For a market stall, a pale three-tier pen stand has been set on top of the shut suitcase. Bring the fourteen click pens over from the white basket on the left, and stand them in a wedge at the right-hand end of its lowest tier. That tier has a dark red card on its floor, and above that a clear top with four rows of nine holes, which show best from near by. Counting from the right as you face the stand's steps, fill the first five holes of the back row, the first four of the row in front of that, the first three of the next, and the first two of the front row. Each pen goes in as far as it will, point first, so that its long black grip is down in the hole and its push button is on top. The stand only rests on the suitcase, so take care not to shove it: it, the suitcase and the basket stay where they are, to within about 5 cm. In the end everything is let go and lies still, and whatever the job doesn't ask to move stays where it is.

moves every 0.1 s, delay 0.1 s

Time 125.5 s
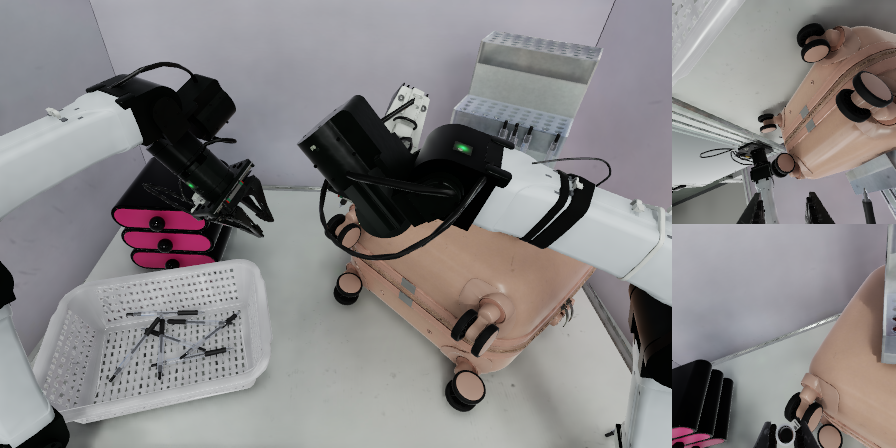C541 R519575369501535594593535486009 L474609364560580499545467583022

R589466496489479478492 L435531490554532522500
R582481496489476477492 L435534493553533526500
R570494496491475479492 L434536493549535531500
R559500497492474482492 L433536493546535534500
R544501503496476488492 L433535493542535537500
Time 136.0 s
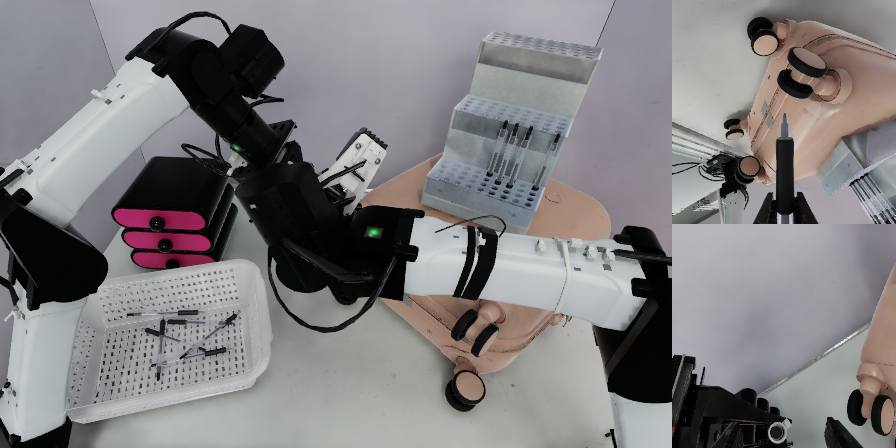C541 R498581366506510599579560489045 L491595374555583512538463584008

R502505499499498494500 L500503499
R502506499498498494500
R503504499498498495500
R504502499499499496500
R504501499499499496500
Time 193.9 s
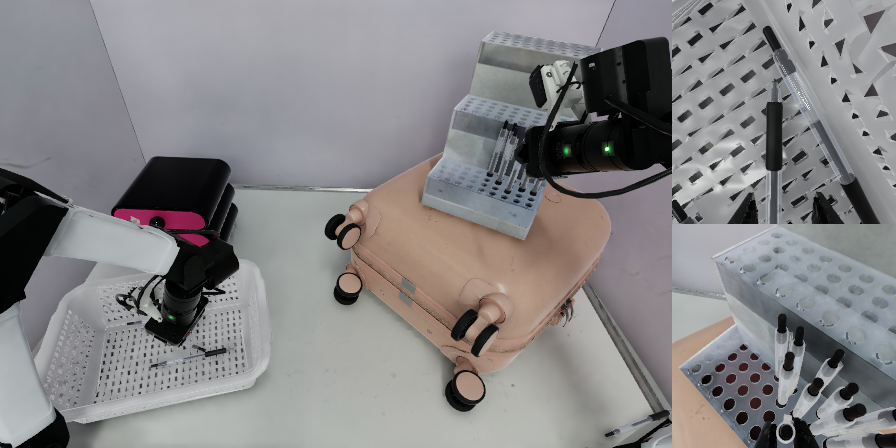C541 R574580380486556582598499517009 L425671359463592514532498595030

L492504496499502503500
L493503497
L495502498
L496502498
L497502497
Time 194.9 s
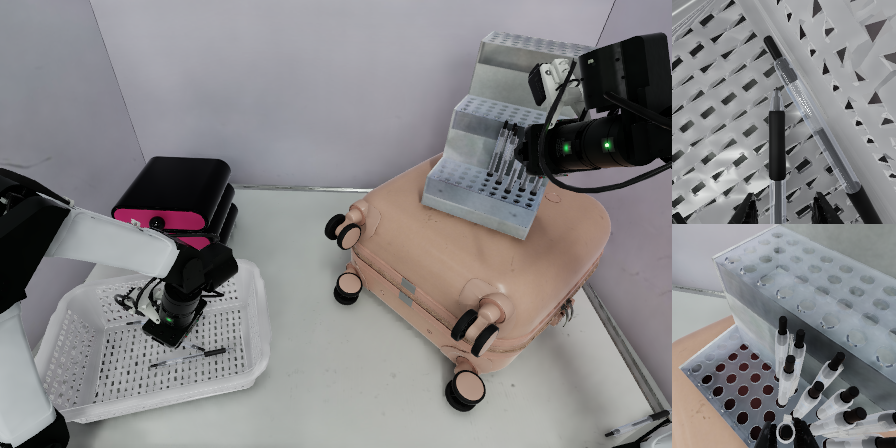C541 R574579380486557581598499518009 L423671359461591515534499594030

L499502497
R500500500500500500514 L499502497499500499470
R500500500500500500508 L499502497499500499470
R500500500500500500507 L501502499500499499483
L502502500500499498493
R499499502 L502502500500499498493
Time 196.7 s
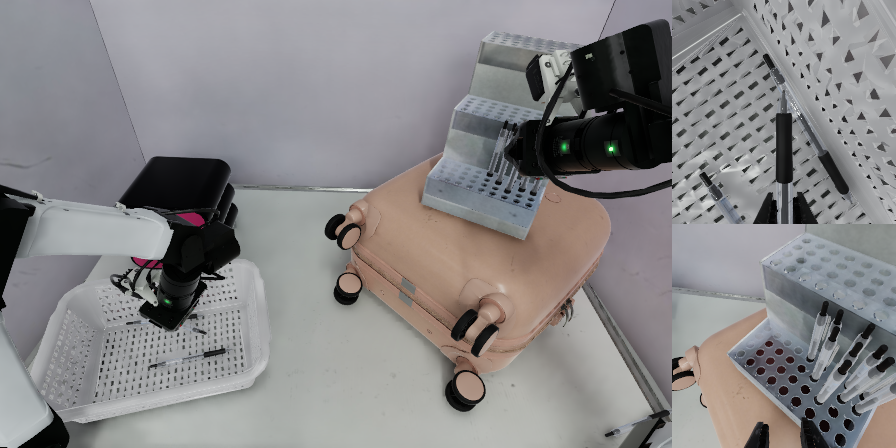C541 R564574370484556581599505516018 L427657360461591516535498594008

R432516479510533514508 L567404497497500474493
R433514480515535517500 L575403495496502466493
R437509480522533520500 L576413492494505461493
R438501480527530524500 L579422492493508459493
R441497481529525524500 L580436493492512459493
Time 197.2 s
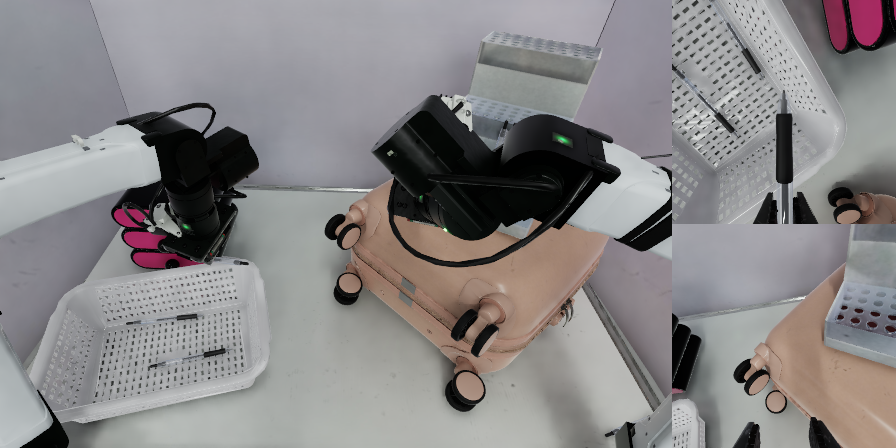C541 R528582360496547588597522492027 L452622367496597523535480592008

R442495481530520524500 L582444495493515460493
R450494483527515521500 L577450495495517463493
R456492484525511519500 L573451495497517466493
R467489487520508514500 L562455495499515471493
R474487489516507510500 L555458496500514476493
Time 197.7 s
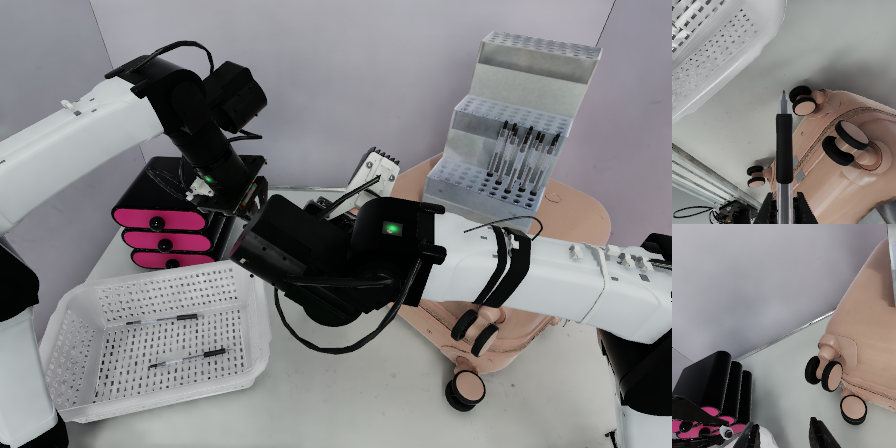C541 R502587353501523597587548487027 L476606369535592516536471589008

R484487492512506506500 L542467494500511482493
R492491493509505502500 L532473493500508487493
R500496493506504497500 L521481488499506491493
R503496494505504496500 L515483488499505492493
R504497494505503495500 L513483488499505493493
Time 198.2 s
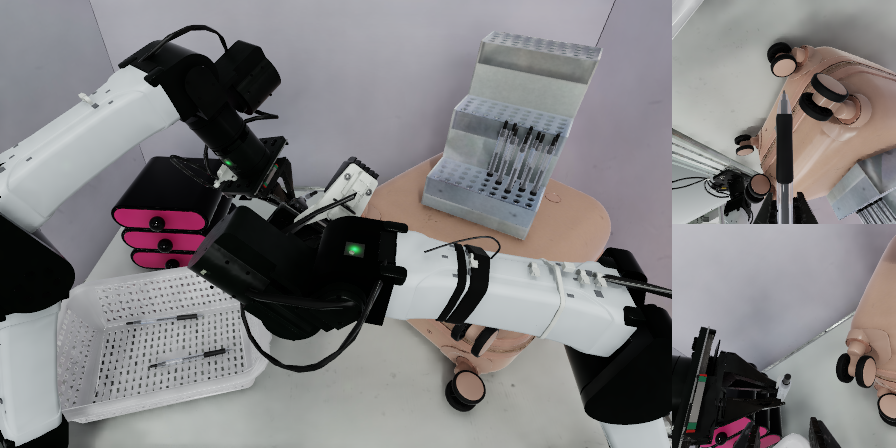C541 R494584352503515599579560489027 L486600371547587514538466586008

R505500493504503493500 L512484489499505493493
R505502493504502492500 L512484489500504493493
R506501493504502492500 L512485490500504493493
R504502494503502493500 L510486491500504494493
R504501496502501494500 L508486494501503495493
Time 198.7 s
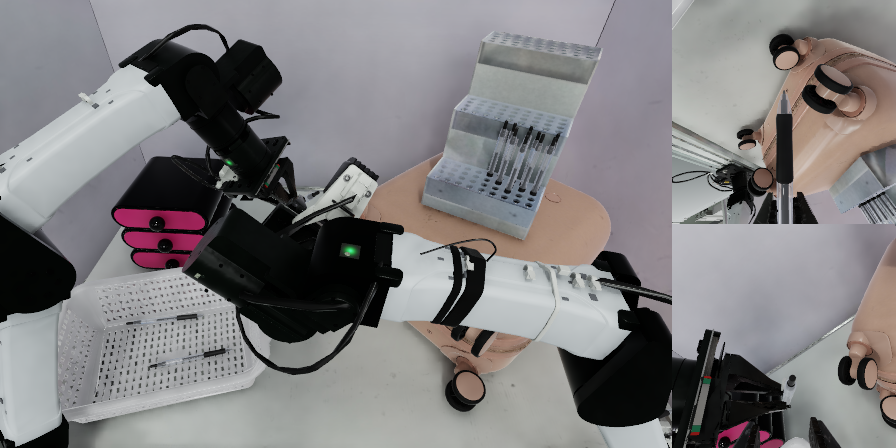C541 R494584351504513599580559489027 L488598369550586511539466586008

R504498499501501496500 L504490497501501497493
R502499501 L501498498
L499502499
L498503500
L498503500
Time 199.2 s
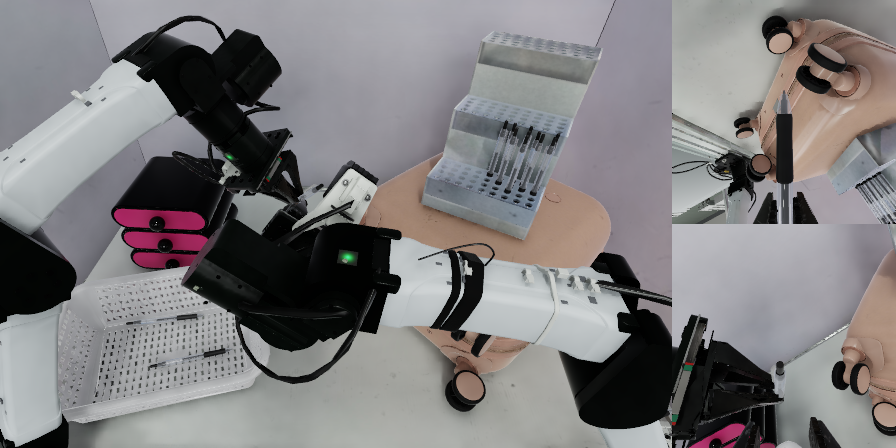C541 R495584350506511599582556489027 L490595368554584512539463585008

L498502500
L498502500
L498502500
L499502501
L499502501
L499502501
L499502501
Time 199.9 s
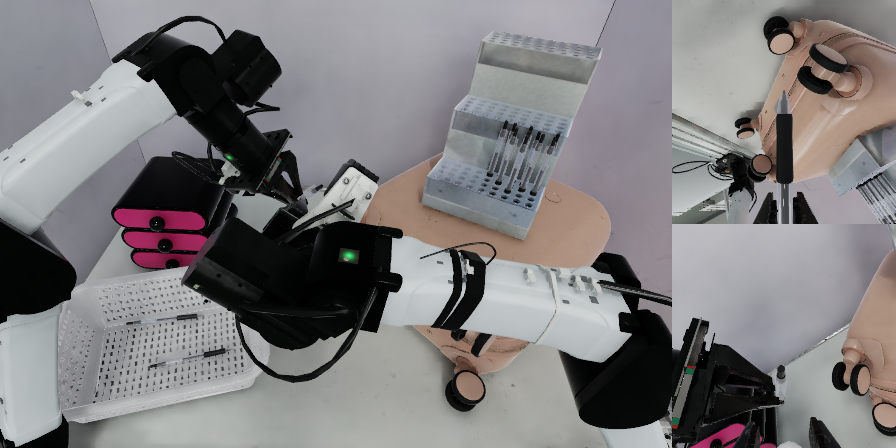C541 R495583350506511599582556489027 L489595368553584511539464585008

hold
hold
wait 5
R500501504
R500501507
R500503514
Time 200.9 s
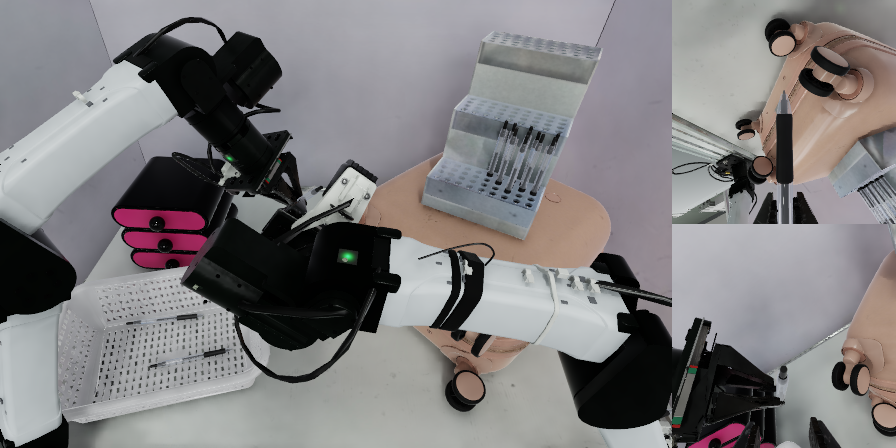C541 R495584351506511599583555489027 L489596368553584511539464585008

R502502520
R505496525499500504500
R507486526500499507500
R507480520501498509500
R507481514501498508500
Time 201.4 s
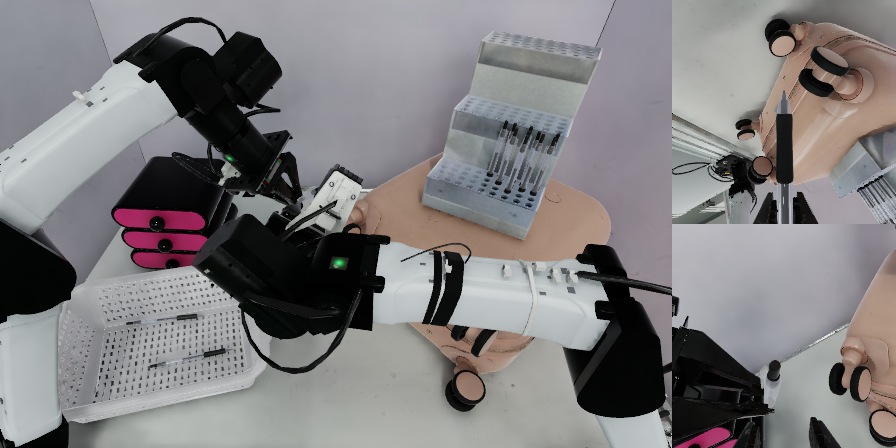C541 R494590358508512599586550487027 L489596368553584511539464585008

R504481508501498508500
R503484504501498507500
R504486502500498506500
R505488501500498505500
R507489501500498505500
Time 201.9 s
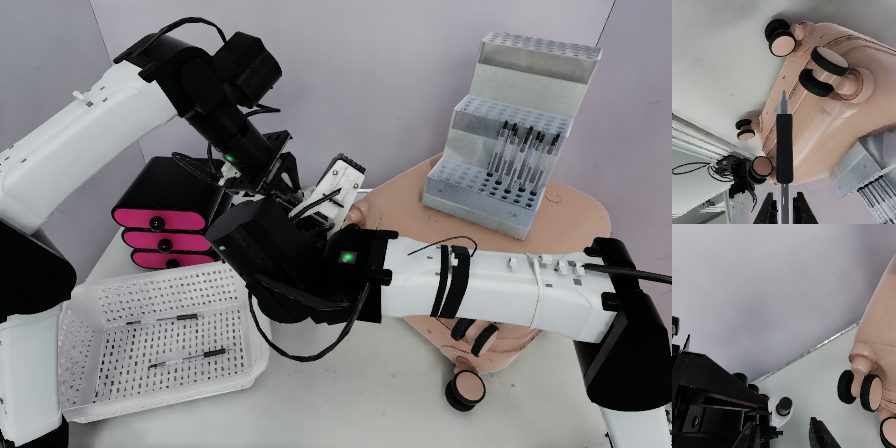C541 R494588361506511599584553489027 L489596368553584511539464585008

R507489501500499504500
R507489501500499504500
R505489501500500504500
R502494500
hold
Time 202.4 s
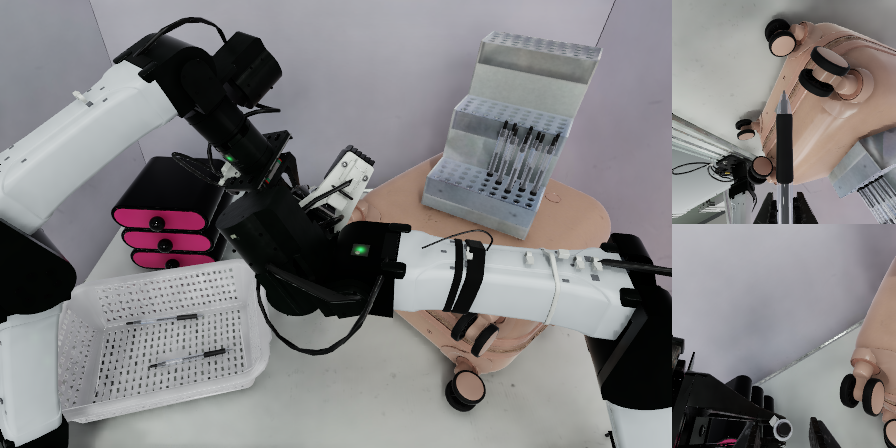C541 R496585361505511599582556489027 L489596368553584511539464585008

R499502500
R499502500
R499502500
R499502500
hold
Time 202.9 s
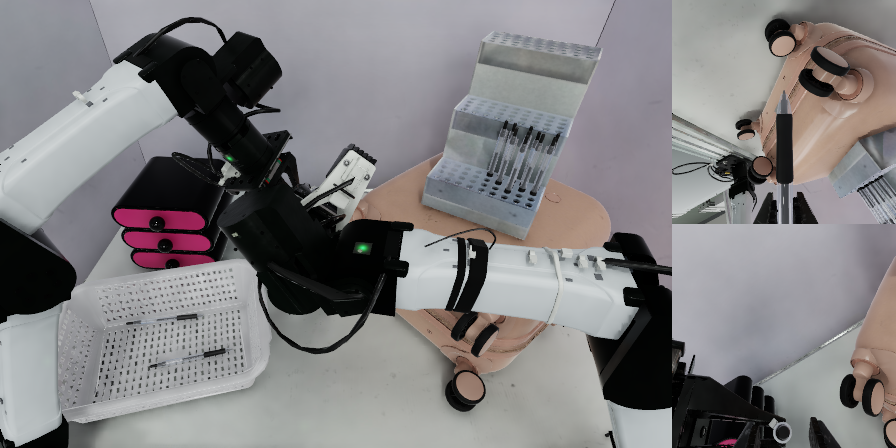C541 R496585361505512599582556489027 L489596368553584511539464585008

hold
R498501500
R498502500
R498503500
R498504500
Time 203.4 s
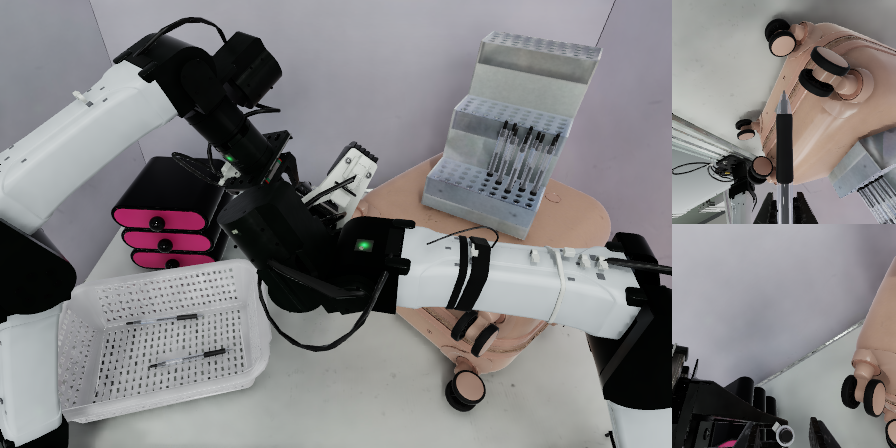C541 R496584361505512599582557489027 L489596368553584511539464585008

R498504500
R498504500
R498504500
R498504500
R499503500
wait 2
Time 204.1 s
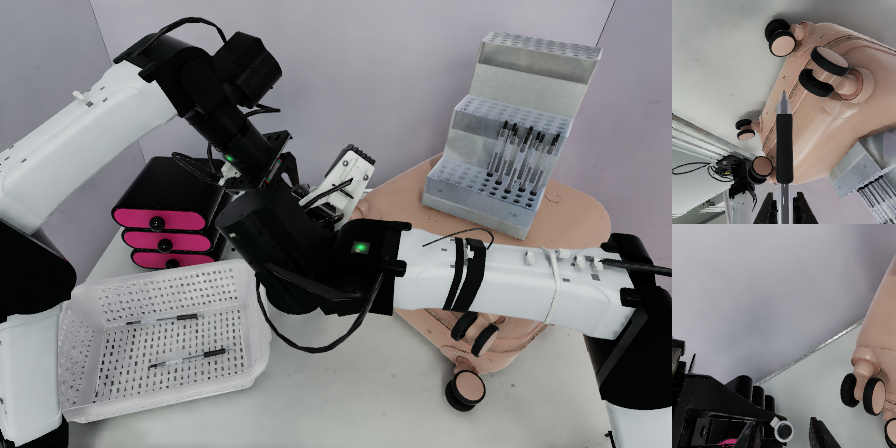C541 R495585361505512599582556489027 L489596368553584511539464585008

hold
R501499500501500500473
R501499501501500500473
R501499501501500500485
R502499501500500500492
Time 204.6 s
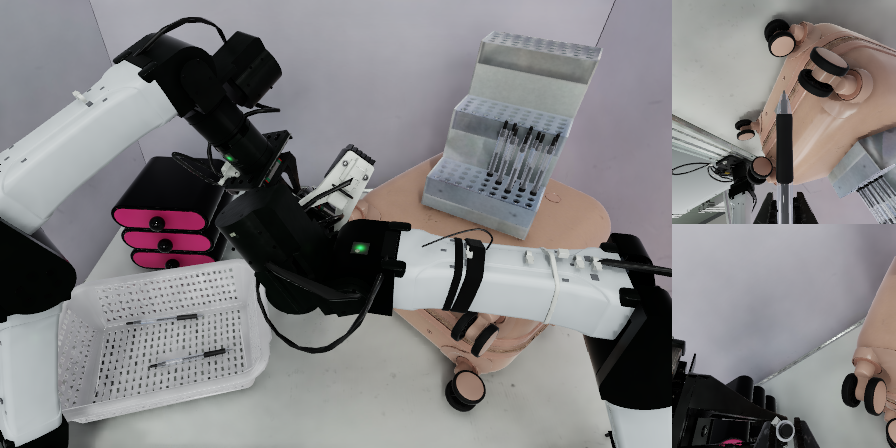C541 R495585362505511599582557489009 L489596368552584512539464585008

R502499500500500500492 L499497498500500499516
R502499500500500499492 L498495498500500499516
R507493500 L494490497500501499514
R511487500 L489485496501502500500
R530474501497498494492 L483490492505509501500
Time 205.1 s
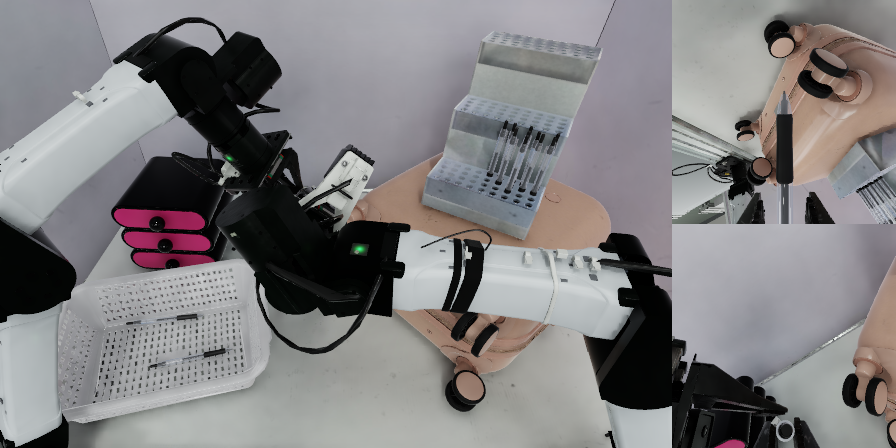C541 R495586362505511599582556489009 L489596368552584512539464585022

R548460501495497491492 L478498489509515503500
R574447502490493483492 L470517485516527507500
R592440502486491478492 L466524483523537508500
R600448501483487472492 L464529484531548508500
R599463500480484468492 L463532487536555508500
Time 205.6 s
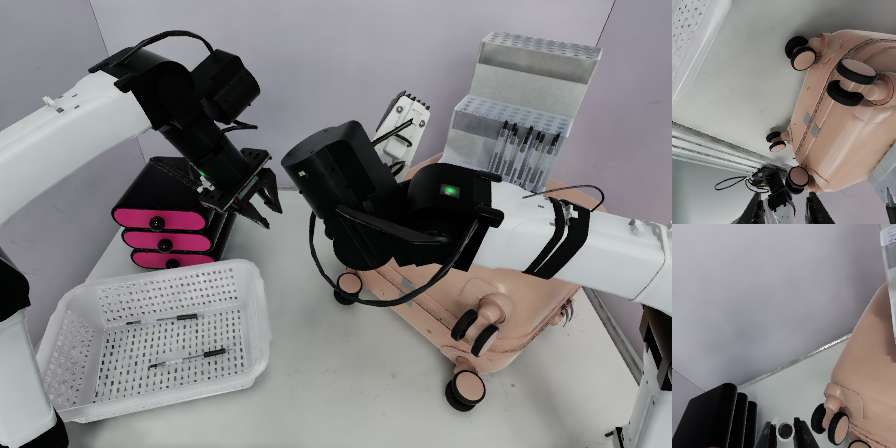C541 R515570363503518598589545489009 L478602363548588509559461571022

R592481499479481466492 L463537490538560508500
R587492497479478467492 L463539492539563509500
R580501495481477471492 L463540493539565510500
R576505493483476475492 L463540492538566510500
R563510495486477480492 L463540491537566510500
